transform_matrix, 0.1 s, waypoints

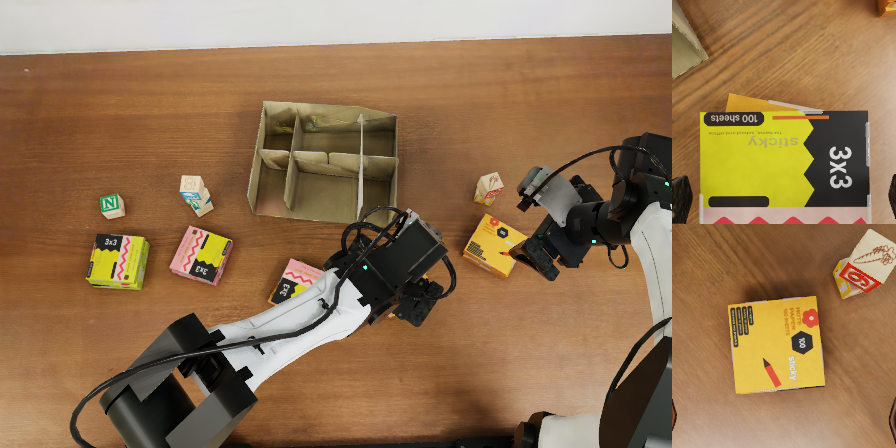R 316 -277 127, 28 34 -90, 75 -66 -2, 100. L 270 -72 67, 35 -26 -90, -61 -79 -1, 100. Camera 32 33 899, 37 -2 -93, -3 -100 1
right matrix: 0.596 0.751 0.282 0.316 0.668 -0.660 0.345 -0.277 0.445 -0.017 -0.895 0.127; gripper: 0.100
left matrix: 0.712 -0.609 0.350 0.270 -0.550 -0.793 -0.262 -0.072 0.437 -0.006 -0.900 0.067; gripper: 0.100

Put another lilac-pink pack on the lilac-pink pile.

right matrix: 0.590 0.754 0.289 0.316 0.672 -0.657 0.343 -0.277 0.448 -0.008 -0.894 0.126
left matrix: 0.713 -0.609 0.347 0.273 -0.548 -0.793 -0.265 -0.070 0.437 -0.001 -0.900 0.068
